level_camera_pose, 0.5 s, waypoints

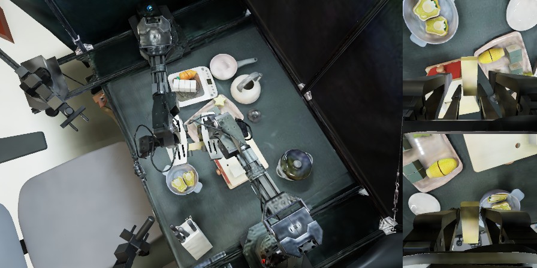R 11 941 230, -20 98 -6, 19 -2 -98, 26. L -41 914 219, 20 98 5, -20 -1 98, 47. Camera 1120, 1 96 27, 100 -1 0
R503735307480598494519498402026 L490729305520598505480499598047

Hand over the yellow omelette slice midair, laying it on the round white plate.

R503735307480598494519498402016 L491736306521598504479500598046
